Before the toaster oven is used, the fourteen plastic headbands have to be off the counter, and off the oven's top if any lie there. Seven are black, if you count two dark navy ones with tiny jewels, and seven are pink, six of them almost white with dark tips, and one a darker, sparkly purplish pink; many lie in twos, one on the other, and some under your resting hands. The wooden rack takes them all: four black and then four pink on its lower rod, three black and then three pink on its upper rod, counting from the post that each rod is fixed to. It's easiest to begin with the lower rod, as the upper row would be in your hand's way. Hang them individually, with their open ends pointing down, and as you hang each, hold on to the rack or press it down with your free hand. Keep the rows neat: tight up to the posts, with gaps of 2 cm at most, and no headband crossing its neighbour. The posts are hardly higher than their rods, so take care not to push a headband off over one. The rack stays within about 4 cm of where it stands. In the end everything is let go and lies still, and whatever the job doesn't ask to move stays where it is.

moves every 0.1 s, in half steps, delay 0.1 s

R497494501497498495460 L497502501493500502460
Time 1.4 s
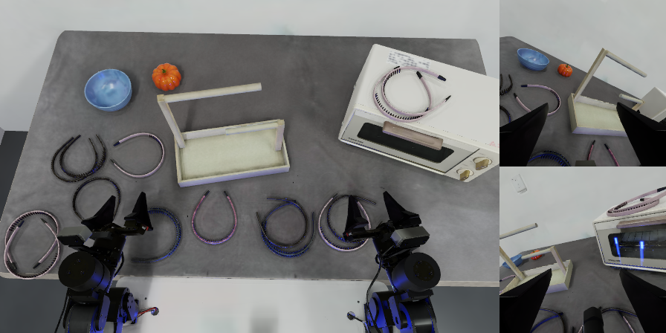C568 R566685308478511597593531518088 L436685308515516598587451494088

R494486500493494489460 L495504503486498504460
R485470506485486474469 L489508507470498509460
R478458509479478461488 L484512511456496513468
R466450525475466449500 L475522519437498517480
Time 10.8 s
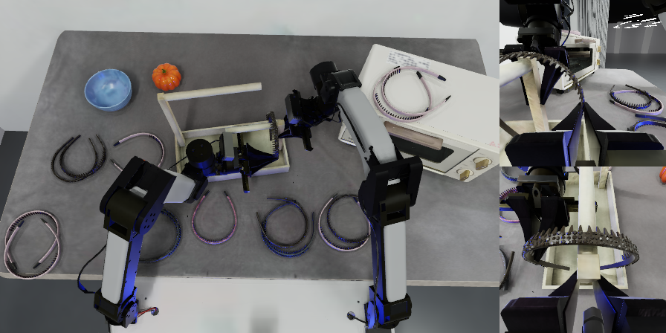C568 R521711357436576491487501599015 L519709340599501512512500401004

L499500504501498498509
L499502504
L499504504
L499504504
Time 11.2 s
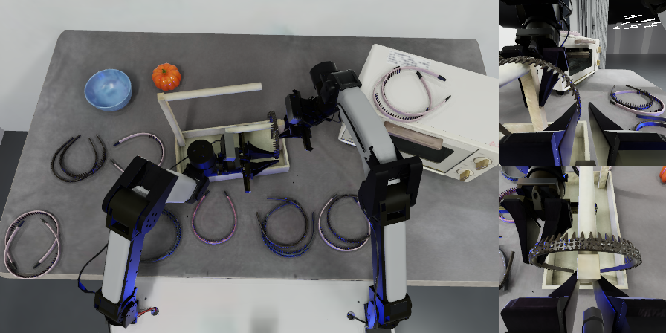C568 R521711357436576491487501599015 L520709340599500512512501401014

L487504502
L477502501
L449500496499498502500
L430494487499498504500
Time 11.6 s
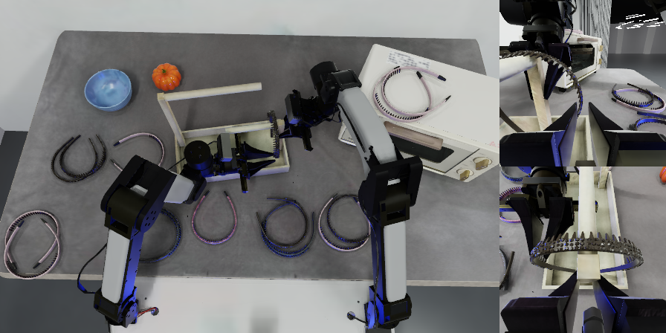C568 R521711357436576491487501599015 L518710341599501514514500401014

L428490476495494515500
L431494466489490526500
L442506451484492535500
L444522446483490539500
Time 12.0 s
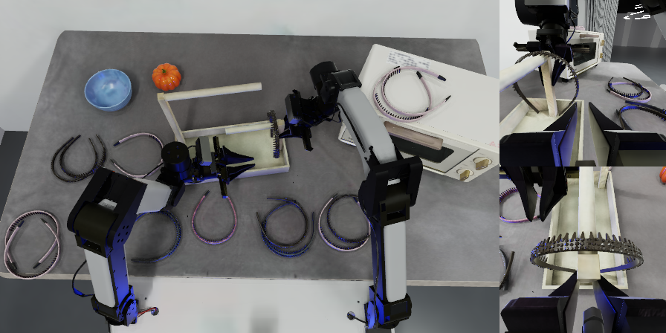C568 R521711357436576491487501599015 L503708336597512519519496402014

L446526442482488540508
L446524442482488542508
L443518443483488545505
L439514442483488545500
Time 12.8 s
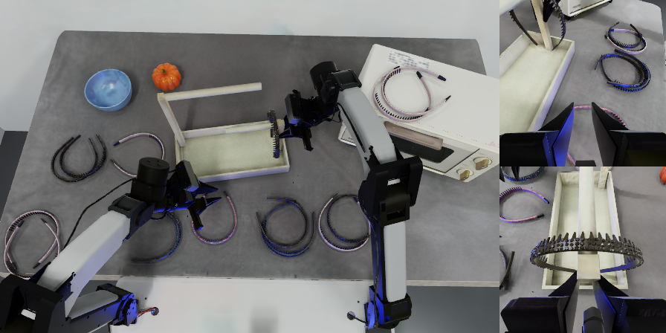C568 R521711357436576491487501599015 L480710314571565526540493408022

L403502411477490564500
L395500404473492567500
L391496403472494566500
L391490403472494566500
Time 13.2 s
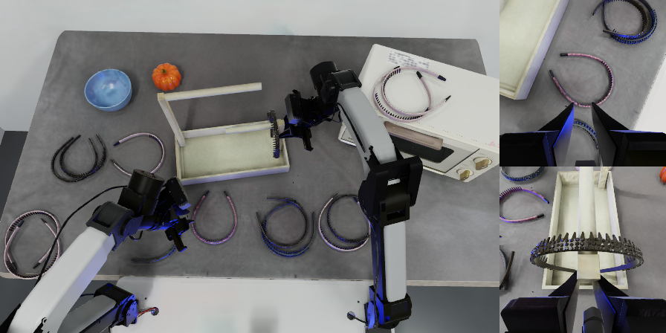C568 R521711357436576491487501599015 L463709299538591519548498412022

L402490415477496558500
L412492428481496551500
L441512455487498534500
L465530473492500518500
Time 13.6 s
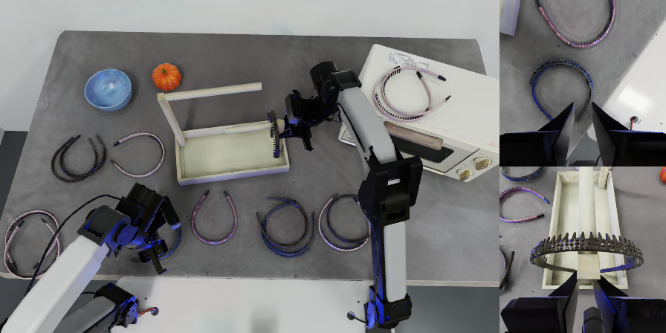C568 R521711357436576491487501599015 L446709285504600506549503413022

L485536487497500508500
L497532497
L501516503
L501502503
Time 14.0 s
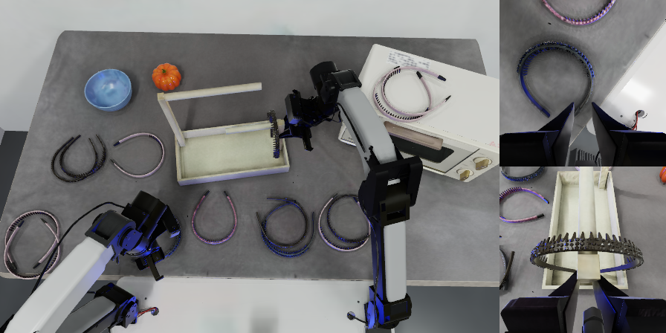C568 R521711357436576491487501599015 L443715283497600503549504413022

hold
hold
hold
hold
hold
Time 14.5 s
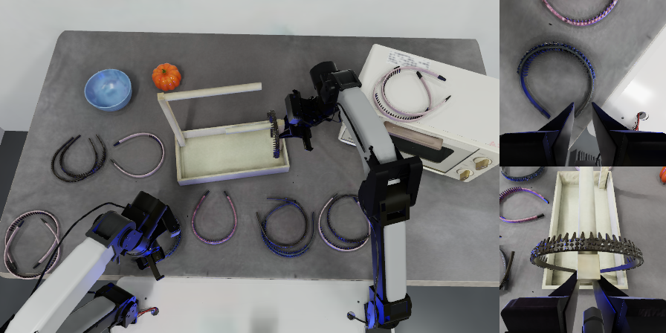C568 R521711357436576491487501599015 L443715283497600504549505413022

hold
hold
hold
L506512494497500497500
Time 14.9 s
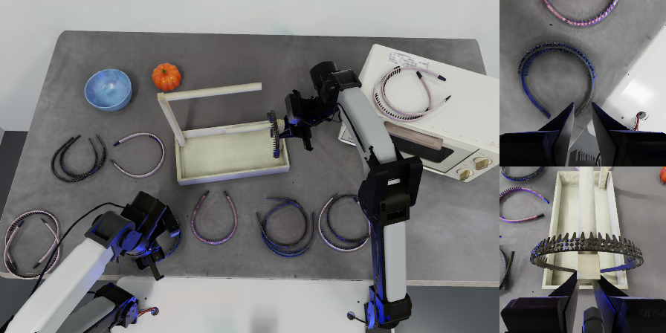C568 R521711357436576491487501599015 L443715283498600504549505413022

L511522491
L518550489495502496500
L521570488495504496500
L517566493
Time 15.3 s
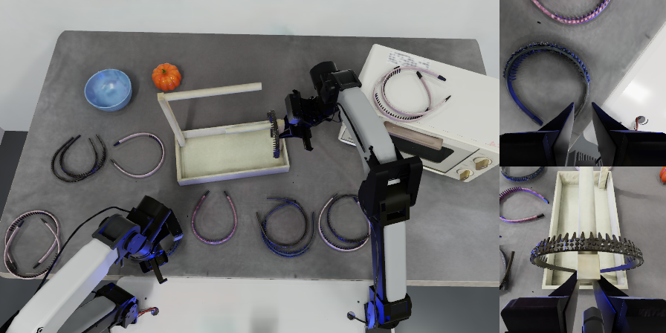C568 R521711357436576491487501599015 L444721281498600501548501412022

L510552501
L506536506
L503528503
L503514503503500499478
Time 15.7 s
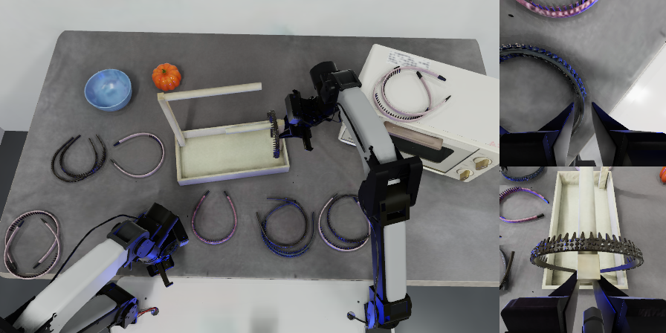C568 R521711357436576491487501599015 L446731280499600500547500412022

L502506501500500500478
L502502501500500500490
hold
hold
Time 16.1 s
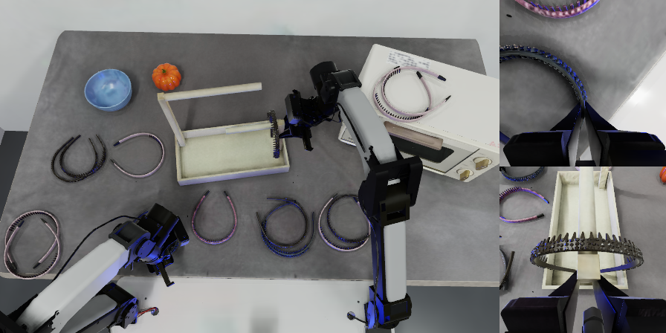C568 R521711357436576491487501599015 L446732280500600500548501412005

hold
L500494500
L500484500
L500462500
L501446498
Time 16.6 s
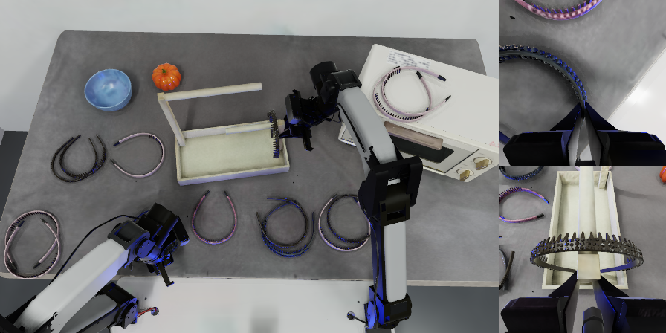C568 R521711357436576491487501599015 L446730281500600501548501412005

L499438496
L496438492
L496452494
L496468494
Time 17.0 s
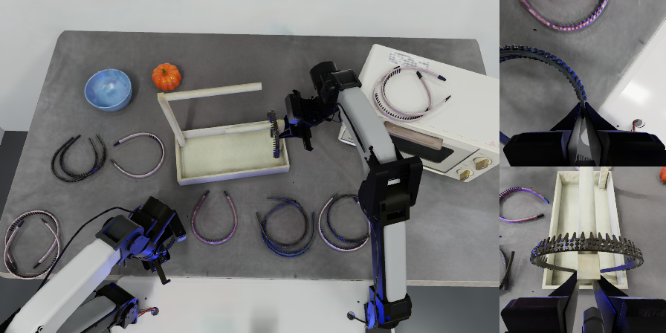C568 R521711357436576491487501599015 L446720281500600502547501412005

L497486495
L497494497
hold
hold
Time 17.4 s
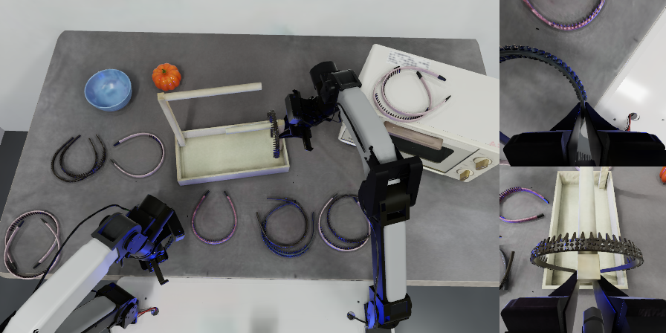C568 R521711357436576491487501599015 L446716280499600500548501412005

hold
hold
L508498507504500495496
L518496515506500489496
L539490536515502475496
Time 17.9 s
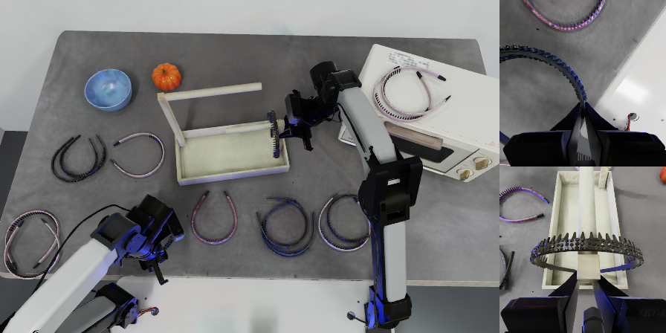C568 R521711357436576491487501599015 L446716281501600501548500412005

L556484554522504465496
L577476578531506451496
L589470593538508443496
L597464600542510436496
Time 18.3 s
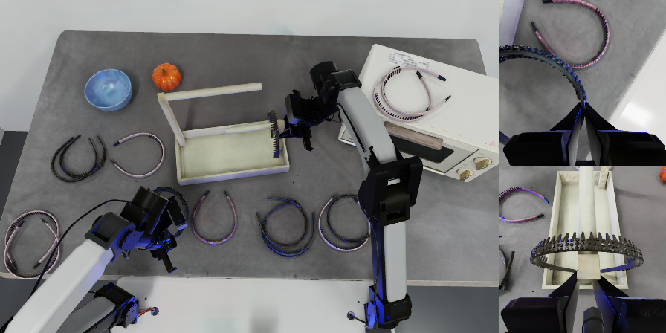C568 R521711357436576491487501599015 L457713291524596514547501412005

L599460601541510434496
L594456599541512436496
L589454595540512437496
L580456588534512442496
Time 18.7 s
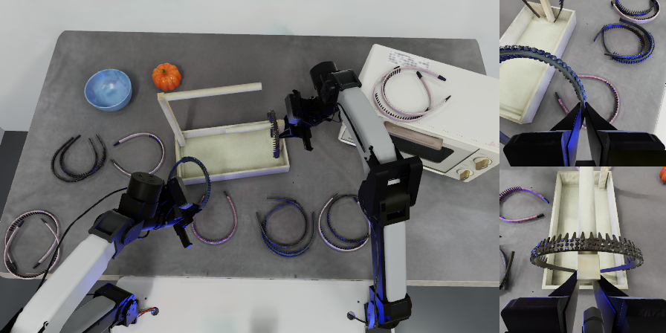C568 R521711357436576491487501599015 L473708308559574532544504410005

L572456581531514445496
L563460571529514451496
L557464563528514453496
L554470554525514456496
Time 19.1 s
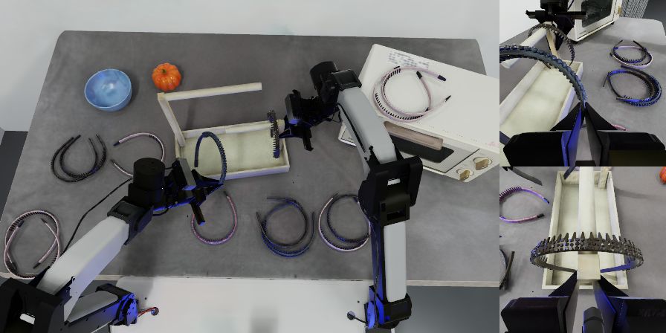C568 R521711357436576491487501599015 L486704322581546536538505408005

L552472547522516459496
L563480546518520460496
L574488550515522461496
L578500543510522465496
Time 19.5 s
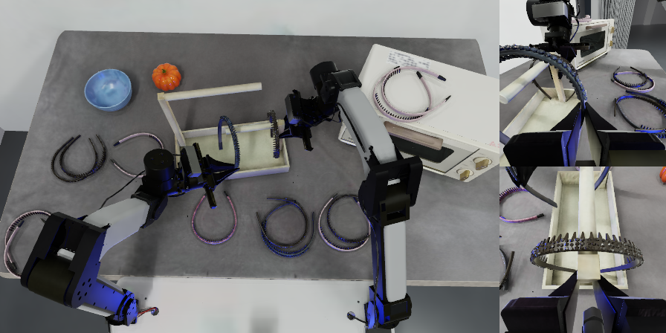C568 R521711357436576491487501599015 L495702331592523532531505405005

L578508539505520472496
L571520526501520477496
L564532517500518481496
L546528507500512487496
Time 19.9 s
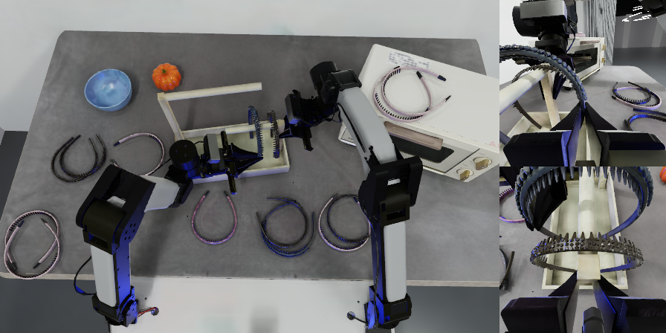C568 R521711357436576491487501599015 L511706340598504517517503402005

L531520502500506494496
L515508501
L504508499
L500506500
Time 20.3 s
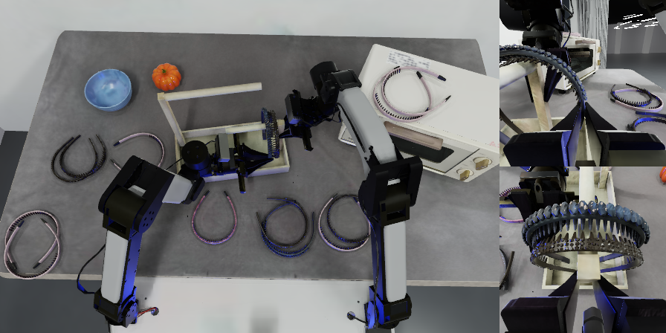C568 R521711357436576491487501599015 L517709340599500513513502401005

L500506500
L500504500
L500506500
L500504500
hold
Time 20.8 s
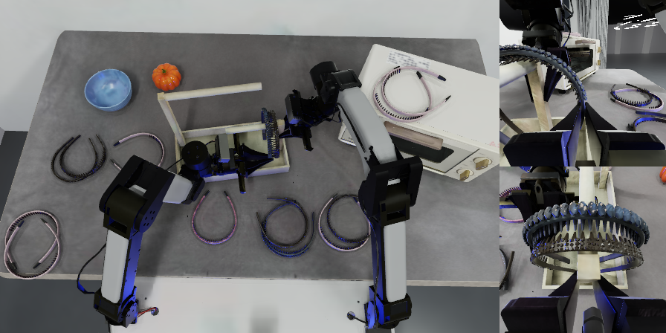C568 R521711357436576491487501599015 L517709340599500513513502401005

hold
hold
L499500502500498500514
L499500502500498500511
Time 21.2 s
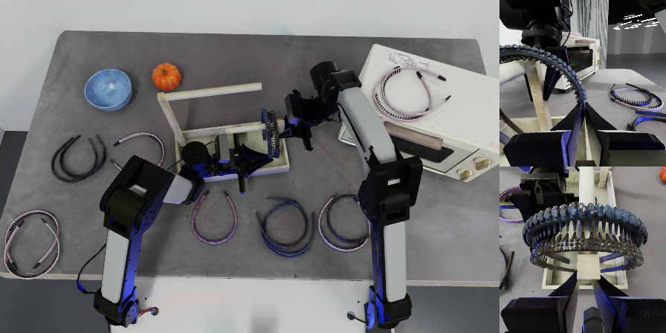C568 R521711357436576491487501599015 L517710340599500513513502401006

L500500500500500500508
hold
hold
hold
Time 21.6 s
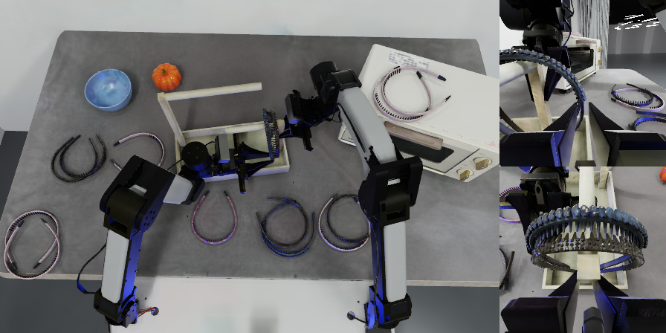C568 R521711357436576491487501599015 L517709340599500513514503401015

L492502499
L482502498
L469500498
L461496496
L445490501490494499500
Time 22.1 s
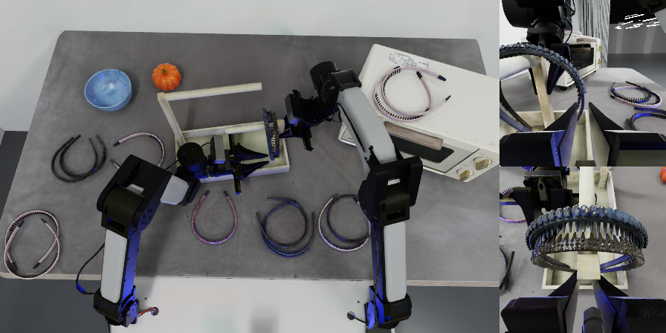C568 R521711357436576491487501599015 L514711340599500514514502401015

L432486509480486497500
L417478521461474496500
L411476525445464494500
L410478529435456491500
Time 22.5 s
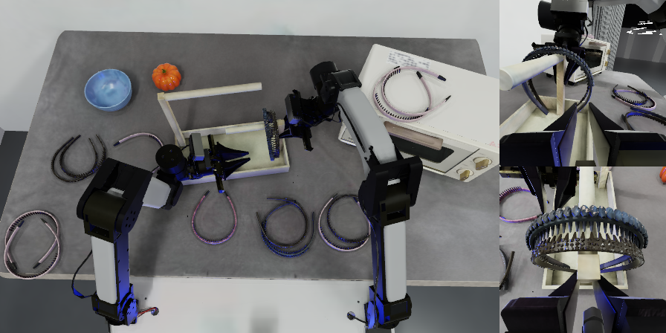C568 R521711357436576491487501599015 L499708342597502525525485404015

L411486527430454487500
L412496523432452484500
L411500519433450480500
L411504519435448478500
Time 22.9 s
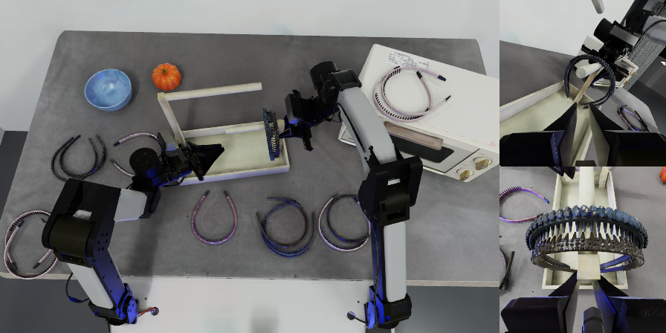C568 R521711357436576491487501599015 L482705346586510550547446430015

L413506520438448477500
L413508520439448475500
L414512518439446473500
L412512517442444472500
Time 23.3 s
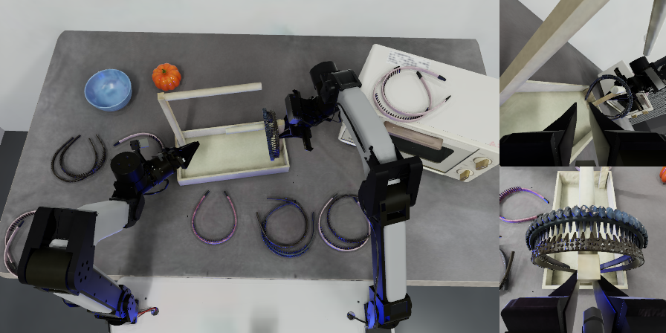C568 R521711357436576491487501599015 L466705349568523570554420474015

L413514515444442473500
L411510515446440472500
L411508513448438472500
L410508510449438470500
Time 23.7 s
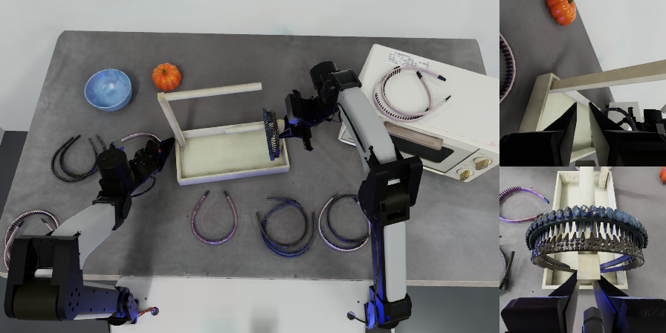C568 R521711357436576491487501599015 L452707351549537579542411516015

L411510508449438470500
L411512506451436471500
L413512502452436473500
L411512500452434473500
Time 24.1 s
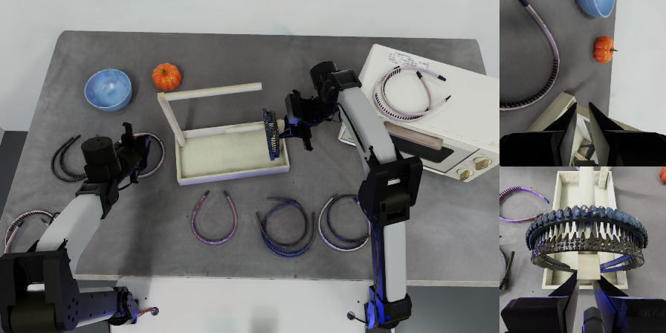C568 R521711357436576491487501599015 L435708354523558578507419558015

L412514498452434473500
L413516496452432473500
L415518495454432474500
L416516493455430477500
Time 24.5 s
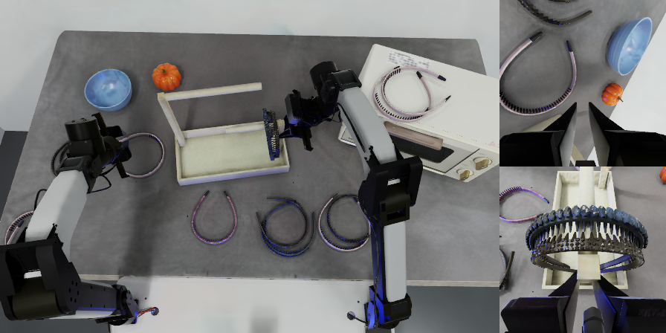C568 R521711357436576491487501599015 L421709355507575566472438573015

L416514493455430477500
L415510490457428477500
L417510485459428478500
L417508483461426478500
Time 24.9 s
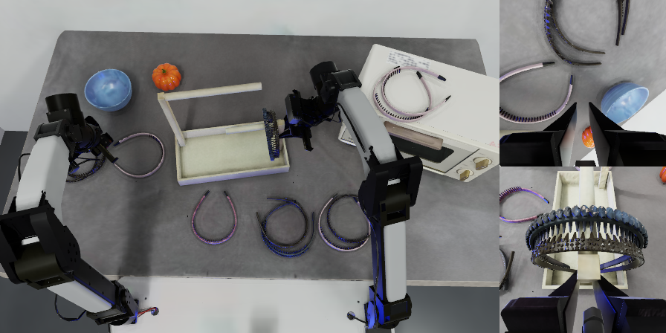C568 R521711357436576491487501599015 L405710357495589545433464565015

L420508482463424479500
L420510480463424479500
L423512478465422480500
L426518469465422480500
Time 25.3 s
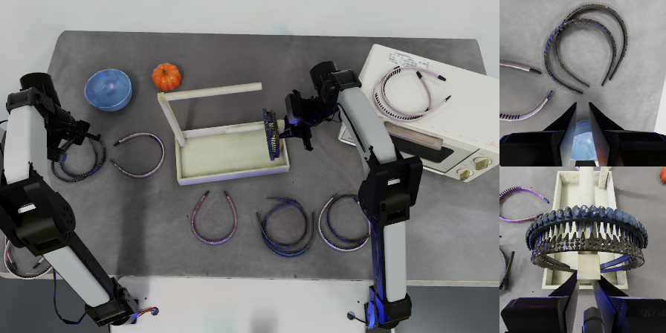C568 R521711357436576491487501599015 L389711358493597522407486533015

L433520461466422480500
L446522454470432484500
L458520454471442486500
L477514463478460491500
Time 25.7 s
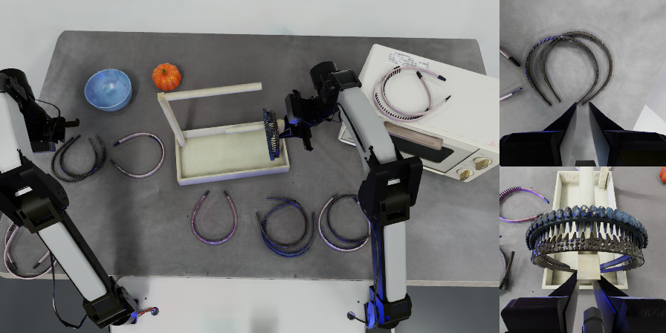C568 R521711357436576491487501599015 L374715354499600502401499483015

L487510468484472492500
L497502478489486496500
L501502484492494497500
L504502487494498498500
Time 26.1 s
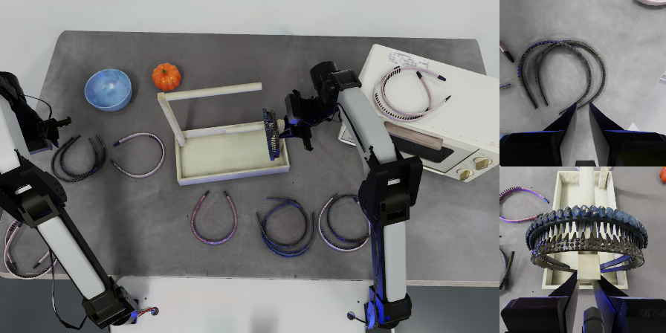C568 R521711357436576491487501599015 L371716351502600495405501468015

L503502491
L501498492
L501496492
L503496492
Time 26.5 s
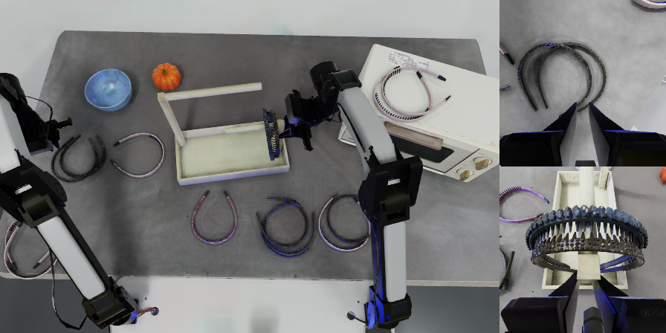C568 R521711357436576491487501599015 L371717351503600494405501468015

L500498494
hold
hold
hold
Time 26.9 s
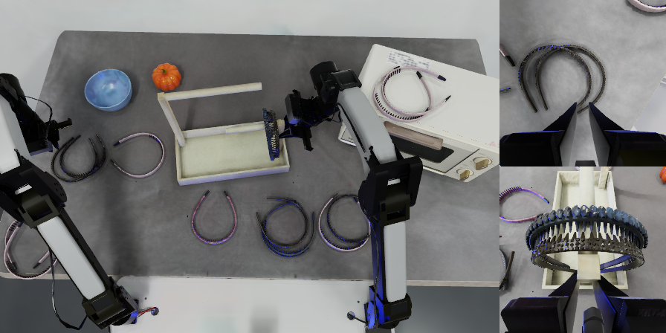C568 R521711357436576491487501599015 L371716350503600493405501468015

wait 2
L496508499500506500507
L492514497500512500507
L485538495501520503505
L479556493501528504500
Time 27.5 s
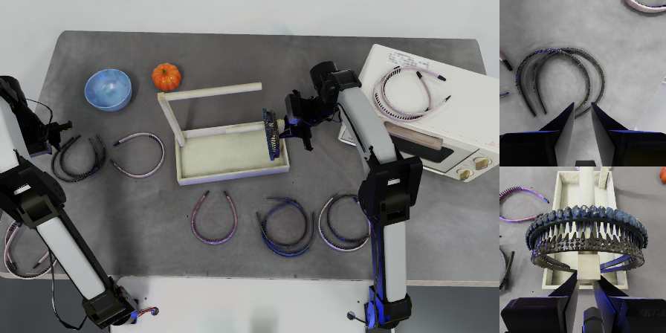C568 R521711357436576491487501599015 L371719348503600491404501471021

L482562498503520505500
L489558503505512504500
L494540504505506504500
L496524507505504504500
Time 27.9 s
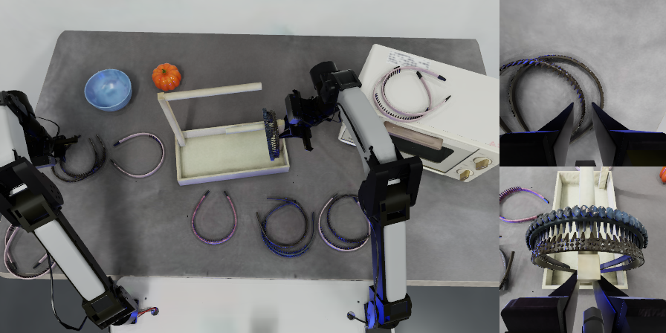C568 R521711357436576491487501599015 L369730346502600491402500481022

L496510507504502501478
L496502507502502501478
L499502504502502501490
L499504502
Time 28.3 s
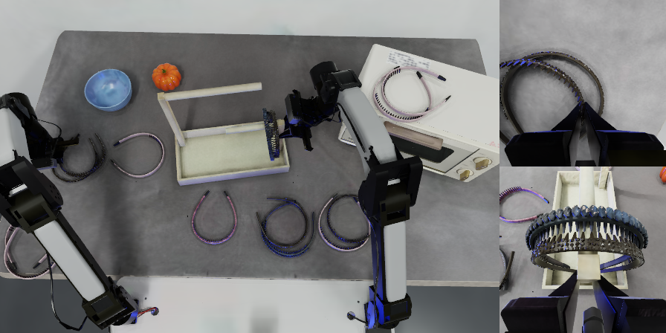C568 R521711357436576491487501599015 L368731347500600492402499481003

L499504502
L499502504
L499494502
L499486502
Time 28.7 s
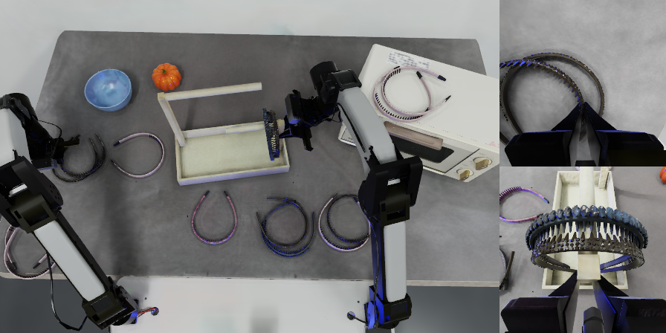C568 R521711357436576491487501599015 L368732347500600492402499482003

L499464502
L501444498
L504436495
L505438491
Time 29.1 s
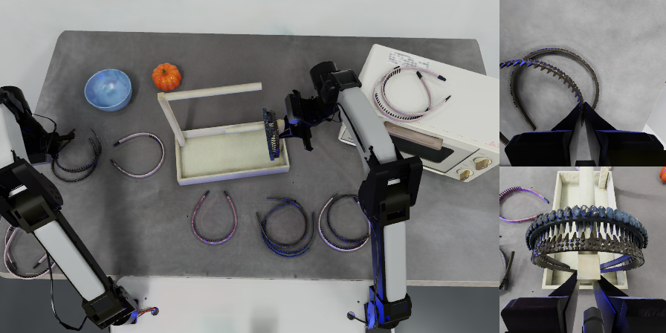C568 R521711357436576491487501599015 L368724348499600494402498482003

L504454493
L504472493
L504494493
L504500495
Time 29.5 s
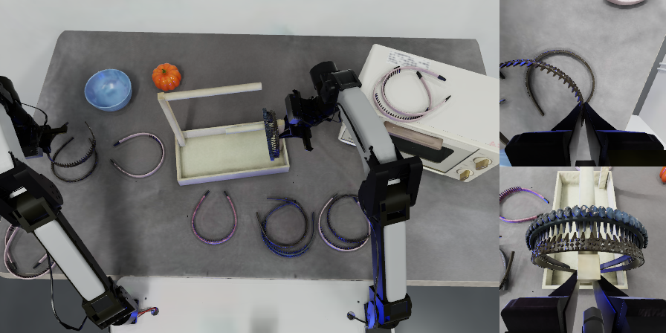C568 R521711357436576491487501599015 L368715348499600494402498482003

L503502497
L503502497
L503502497
L503502497
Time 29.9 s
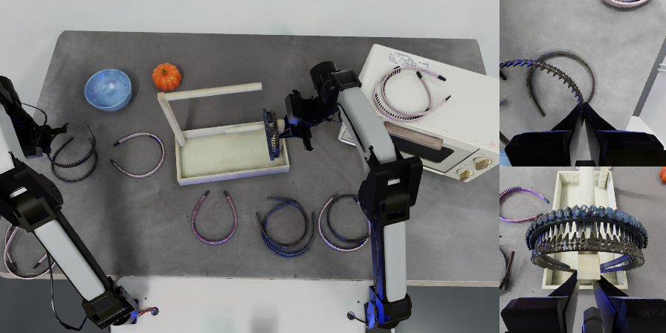C568 R521711357436576491487501599015 L368715347500600493402499482003

hold
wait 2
L505496504502506501497
L511492506506512502497
L527480513513526506497
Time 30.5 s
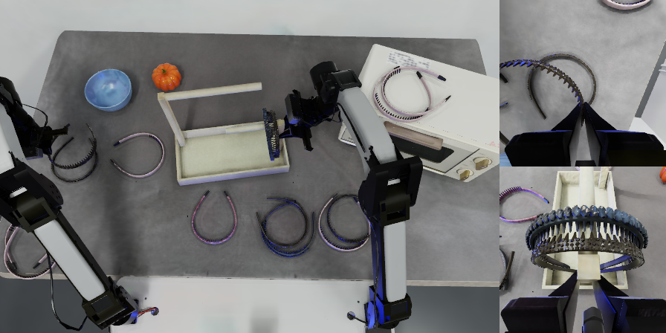C568 R521711357436576491487501599015 L368716347500600492402499483003

L539470522520538511497
L556464521528554518497
L566464516533566522497
L569462515536570525497
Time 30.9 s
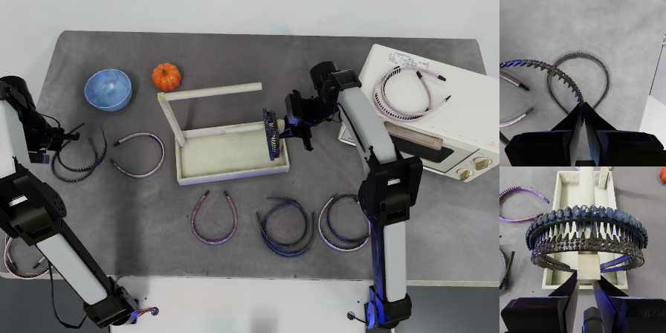C568 R521711357436576491487501599015 L377712347496600501400496504003

L568464516540570526497
L571464515542570527497
L572460518545568530497
L571458520547566530497
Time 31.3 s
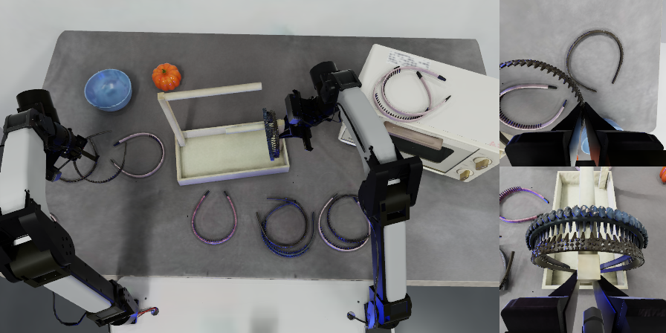C568 R521711357436576491487501599015 L394706346488595530416475548003

L570458517549566531497
L571458515551564532497
L573456514551564532497
L575452515552564532497
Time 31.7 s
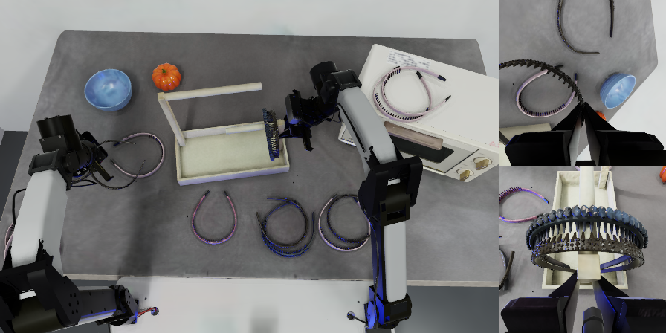C568 R521711357436576491487501599015 L409701345492581558447447566003

L577450511554562533497
L579450510554562533497
L580450508556562534497
L581452504558560534497
